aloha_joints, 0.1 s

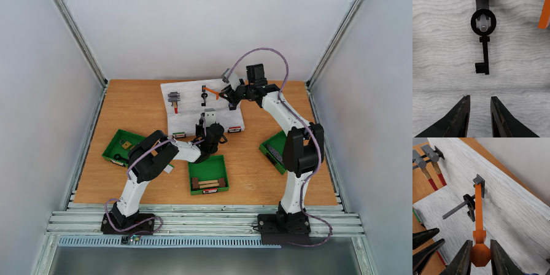R joints 17 112 98 -27 -32 -26, 490 -67 218, 45 69 -57, 83 -55 0, 18. L joints -49 123 66 38 -55 -13, 439 7 118, 97 12 -19, 12 -99 -6, 22. Camera -156 5 951, 50 0 -86, 0 -100 1
[-0.858, 2.155, 1.160, 0.658, -0.963, -0.228, 0.23, 0.292, 1.963, 1.704, -0.470, -0.556, -0.451, 0.20]

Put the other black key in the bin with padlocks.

[-0.857, 2.152, 1.182, 0.714, -0.974, -0.213, 0.24, 0.292, 1.963, 1.704, -0.470, -0.556, -0.451, 0.20]
